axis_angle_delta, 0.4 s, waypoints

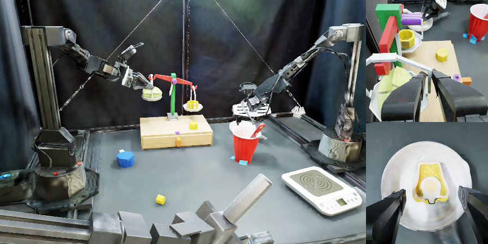R 282 -234 52, 64 -9 -77, -14 -99 0, 58. L 312 162 224, -7 -93 -36, -100 7 1, 3. Camera -745 287 525, 90 -21 -39, -23 -97 1

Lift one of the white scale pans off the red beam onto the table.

right position: 0.0 0.0 0.0; gripper: 5.8
left position: -0.1 3.3 2.6; rotation: -0.44 -0.58 -0.68 1.8; gripper: 0.0
